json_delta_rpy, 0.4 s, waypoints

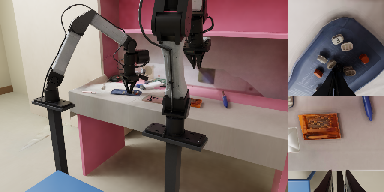R 247 -291 197, 32 -1 -95, 0 -100 1, 18. L 300 78 16, -1 1 -100, -51 -86 0, 5. Camera -660 -584 373, 81 49 -31, 51 -86 0

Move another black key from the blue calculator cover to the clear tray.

{"right": {"position": {"x": -0.3, "y": 0.1, "z": -0.7}, "rotation": {"roll": -0.1, "pitch": -0.1, "yaw": -0.4}, "grip": 0.17}, "left": {"position": {"x": 0.8, "y": -11.1, "z": 85.0}, "rotation": {"roll": -0.5, "pitch": -4.2, "yaw": 0.9}, "grip": 0.00}}
